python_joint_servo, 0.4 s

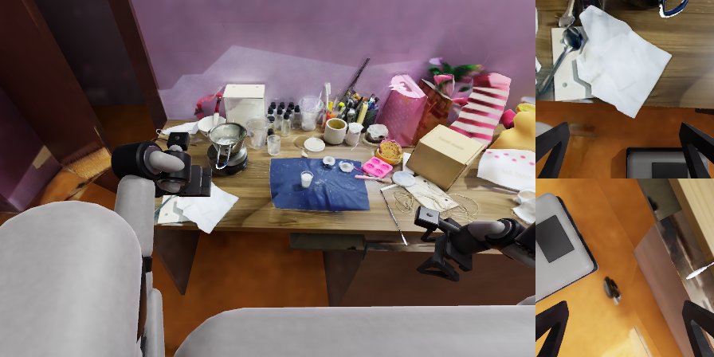R joints 44 79 35 -131 19 30 -54, 375 -315 105, 20 37 -91, 88 -47 0, 89. L joints 5 17 11 -130 38 89 19, 510 256 202, 53 0 -85, 1 -100 0, 89. Torso joints 698. Base. Camera 63 59 685, 70 0 -71, -1 -100 -1
right.servo_j([0.765, 1.379, 0.615, -2.295, 0.333, 0.522, -0.940])
right.gripper.move(0.089)
left.servo_j([0.091, 0.293, 0.199, -2.273, 0.670, 1.561, 0.340])
left.gripper.move(0.089)
torso.move(0.698)
base.move(0.000, 0.000, 0.000)

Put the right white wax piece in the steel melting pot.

base.move(0.019, 0.002, 0.002)
